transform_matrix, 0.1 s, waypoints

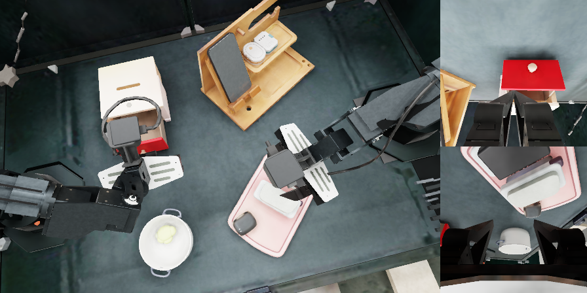R -95 -91 117, -11 53 -84, -97 -23 -2, 54. L 21 158 109, 66 -3 -75, 2 100 -2, 0. Camera -181 22 665, 32 -3 -95, -22 -97 -5
right matrix: 0.201 -0.973 -0.112 -0.095 -0.813 -0.230 0.535 -0.091 -0.546 -0.017 -0.838 0.117; gripper: 0.054
left matrix: -0.751 0.025 0.659 0.021 0.003 0.999 -0.034 0.158 -0.660 -0.023 -0.751 0.109; gripper: 0.000

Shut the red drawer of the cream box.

right matrix: 0.255 -0.952 -0.168 -0.118 -0.786 -0.305 0.538 -0.081 -0.564 -0.005 -0.826 0.121; gripper: 0.055
left matrix: -0.741 0.044 0.670 0.033 0.023 0.999 -0.039 0.166 -0.671 -0.013 -0.741 0.079
